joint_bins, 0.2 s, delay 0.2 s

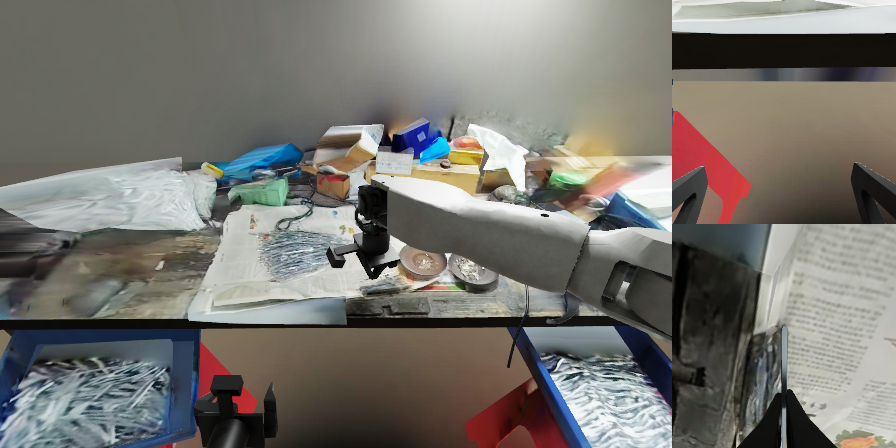R joints -76 -22 89 71 7 -30 81, 674 -7 36, 0 0 -100, 94 33 0, 3. L joints -31 3 2 -125 3 27 0, 443 243 -28, 92 1 -39, 0 -100 0, 89. Torso joints -555. Base. Camera 159 61 605, 77 2 -63, 2 -100 -2

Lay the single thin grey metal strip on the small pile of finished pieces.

128 128 128 129 128 123 128 0 128 128 128 128 128 128 128 252 128 128 128 128
